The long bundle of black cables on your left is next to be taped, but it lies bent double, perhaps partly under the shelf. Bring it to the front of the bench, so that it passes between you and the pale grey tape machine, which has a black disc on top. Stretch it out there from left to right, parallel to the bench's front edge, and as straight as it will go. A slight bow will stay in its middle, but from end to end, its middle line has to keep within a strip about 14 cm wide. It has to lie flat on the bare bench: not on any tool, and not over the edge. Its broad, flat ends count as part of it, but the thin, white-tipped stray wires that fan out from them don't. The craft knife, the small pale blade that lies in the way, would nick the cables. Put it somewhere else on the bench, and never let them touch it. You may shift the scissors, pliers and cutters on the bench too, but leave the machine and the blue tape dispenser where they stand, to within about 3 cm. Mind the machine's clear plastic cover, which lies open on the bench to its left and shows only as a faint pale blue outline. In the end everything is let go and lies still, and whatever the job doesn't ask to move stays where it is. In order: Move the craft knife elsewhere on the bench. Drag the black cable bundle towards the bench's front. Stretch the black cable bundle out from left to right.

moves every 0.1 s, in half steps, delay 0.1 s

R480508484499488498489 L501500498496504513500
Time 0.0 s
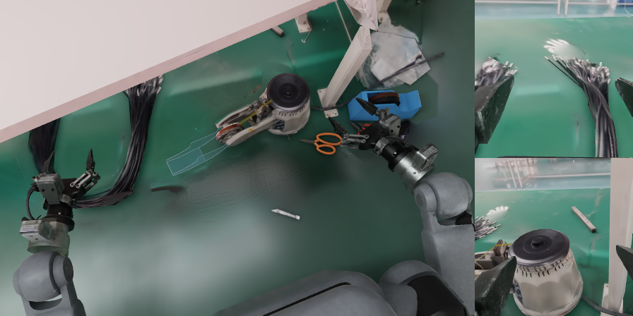C575 R560710341443530576581504559089e627719198 L401708314494531595600500506089e421719158

R459514468497478497489 L501502498493508525500
R430528445498460493470e569438513 L505504495490516543500e433412471
R408536428501448490476e583426530 L506510493486520556500e424386468
R411552425512446474471 L507514491482524562500
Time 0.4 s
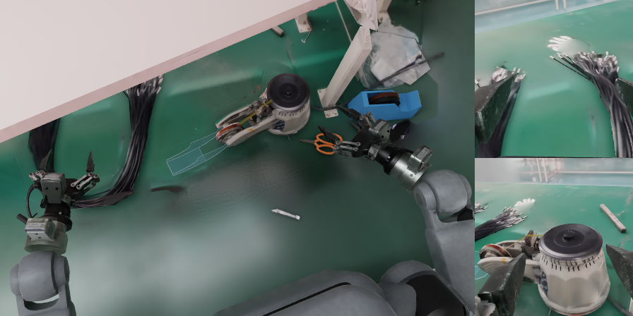C575 R548712332429531563567502574068e634713200 L401708314493534594597523498089e413709155

R420550429523448465482 L510514493482526562500
R435544438529452458485 L506510493484528562500
R446538447533456455492 L508508494485528560500
R452532451534456454493 L505510495485528558500
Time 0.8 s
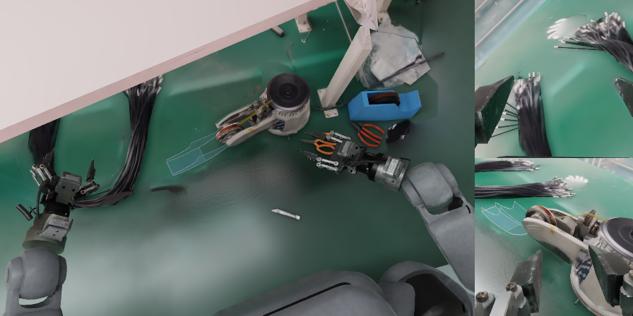C575 R535722319421543543534473590043e646701210 L403710312493542591575562477089e402688153

R455532454533456455500 L509510496484532558500
R460528457535454456500 L508512500484534558500
R464528459533452457500 L505512504486534556500
R465526461533450457500 L508520509487536554500
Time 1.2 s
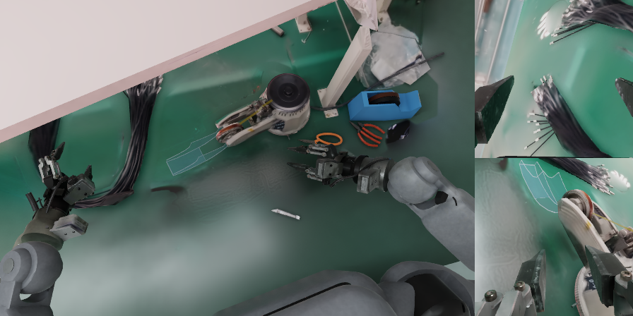C575 R528730310426559532493446584038e654689227 L405713312495548587535583456089e395672157

R467526463532448459500 L511522513485538554500
R469526462530446461500 L513532520485540552500
R473528465530446461500 L516536525485542552500
R477530464529442463500 L517548534484544549500
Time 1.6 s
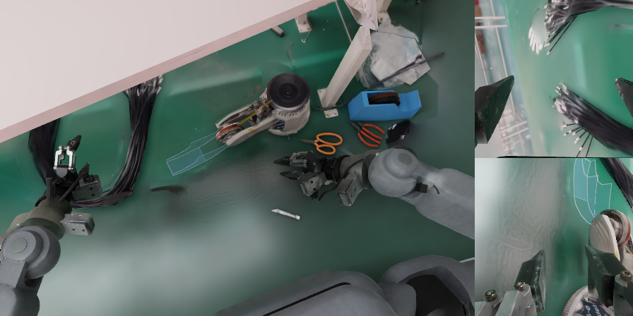C575 R523736304435573522450437560038e656669252 L407717315499555584487583446089e390652168

R483532464527440462500 L523552544486546548500
R488534468523438463500 L522560554488546551500
R488534468523436465500 L527562560490544549500
R491534473521436469500 L530568569492544550500
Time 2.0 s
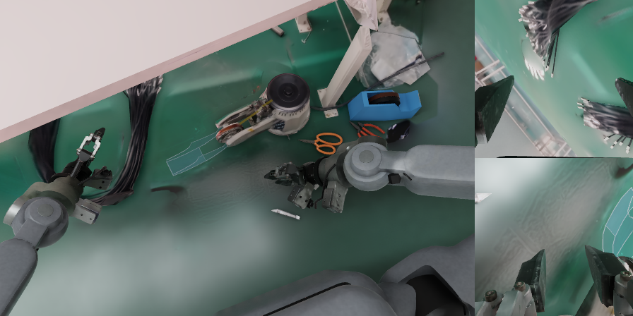C575 R521742298448584512418446520038e642637279 L411728324505562578442565452089e391630194

R492534469519436470500 L529572573492544552500
R498534470518436472500 L531578580493542554500
R504534470516434473500 L531578588495540555500
R515534471516436473500 L534580585493540552500
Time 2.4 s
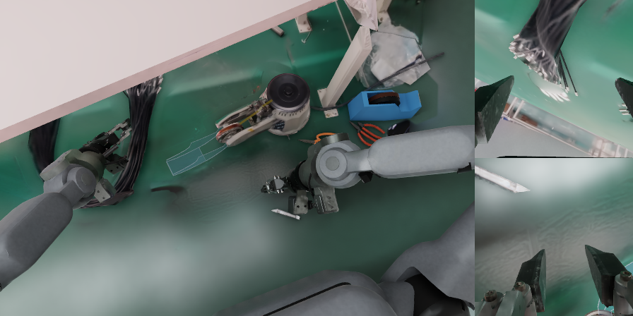C575 R521749293462593503411465472038e622622293 L417742339503568574410534473089e399624225

R520534474515436475500 L532576586494540550500
R532538469513434475500 L521560566495528538500
R539540472514436473500 L512544547495518526500
R546538469512438474500 L500522523496510513500
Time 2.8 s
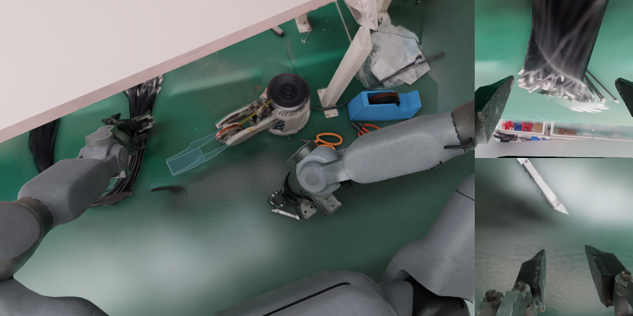C575 R527755289480598501429486431038e605617300 L422755354500571570400504496089e411628249

R549538466510436474500 L498508508
R541530472504452478500 L494504498
R531522478501466484500 L499504498
R515510490500484492500e464490502 L501504498
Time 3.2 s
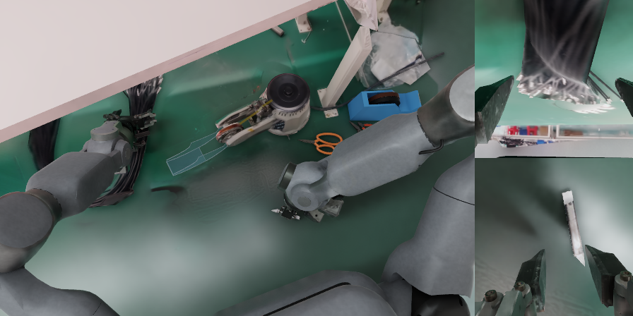C575 R535761285495600502460500408038e592616305 L422756356499572570400500499089e414629252

R506504493e478488498 L501504498
hold
hold
hold
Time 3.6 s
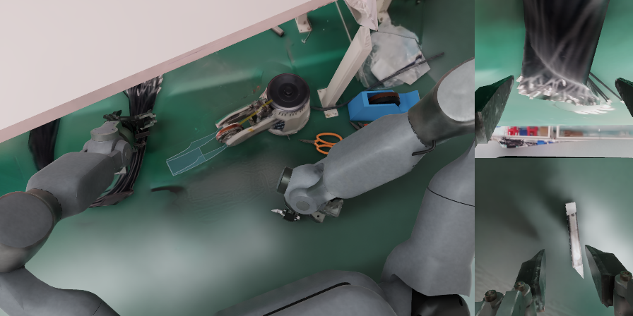C575 R536762284498600502464501407038e588615305 L422757356499572570400500499089e415629253

hold
R496500491500496500500 L502502507490500499500
R492500483500492500500 L506502516480502498500
R490510483499490502500 L505504526484502499500
R494518486499492502500 L502514523489502501500
R499520489e467504507 L502528509494500500500
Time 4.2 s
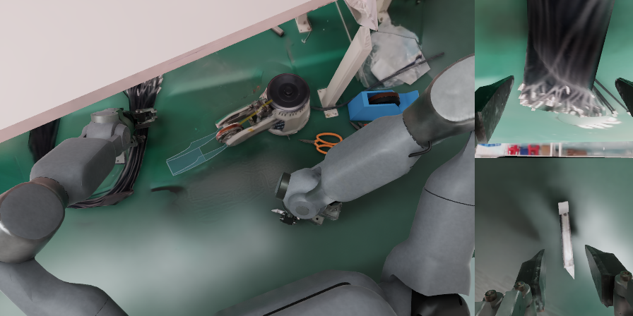C575 R535763282497600502468501405038e585615306 L423759358500580560400500501089e418629256

R499520496e465502505 L500526506
R503516503 L501522502
R501514502 L503516503e488520499
R500508500501500498462 L501506502502500499460e489514495
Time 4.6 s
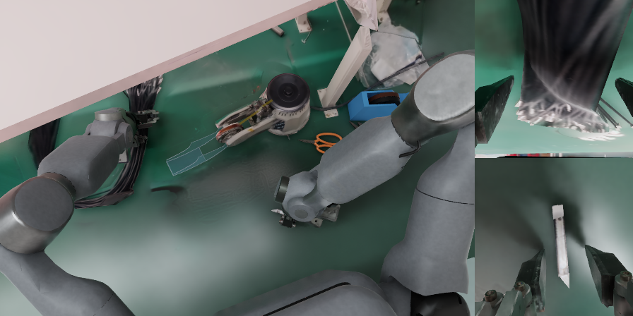C575 R534767281497600501469500405038e581616307 L423764358500581559400499501089e419633259

R499504502501500498462 L501500502501498498460
R498500501500500500472 L499496504500500500460
R498500499499500502491 L497496503500500500460
R500500500500500500491 L497496503502500501460
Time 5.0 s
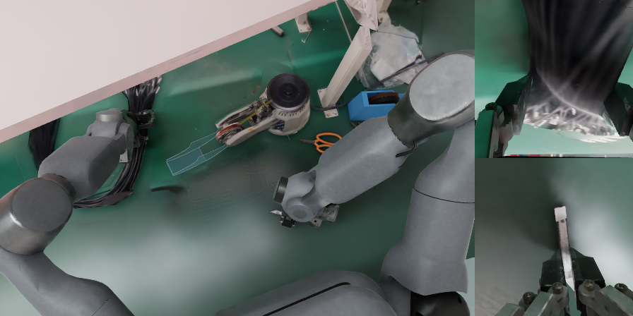C575 R535767281497600502469501405009e580617307 L423765358500581559400500501057e418634258

R500500500500500500491 L497496503502498501460
L499498502502500501460
R500492500 L499494502
R500482500 L499492502
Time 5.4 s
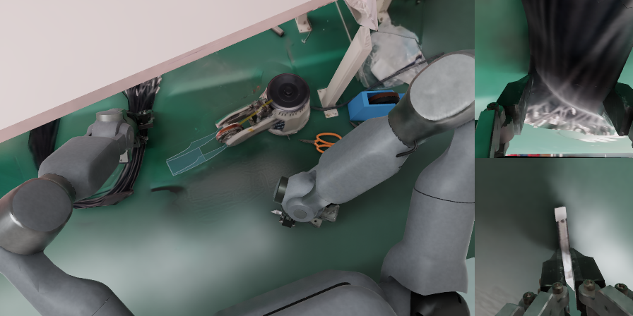C575 R535767281497600502469501405009e581616307 L423765358500581559400500501057e418634258

R498464499 L499482502
R498450501 L499476502
R497466503 L499480502
R496486505e499482489 L499490502
